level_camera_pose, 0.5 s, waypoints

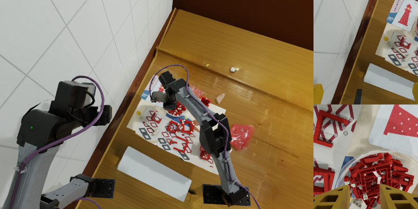R 70 887 351, -10 99 8, 13 -7 99, 27. L -221 588 206, 3 88 48, 100 -1 -5, 93. Camera 997, 1 93 36, 100 -1 0
R517722338490599508513493599027 L445647302503588548600499495093

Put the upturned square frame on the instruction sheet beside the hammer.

R524722337497600496503504600023
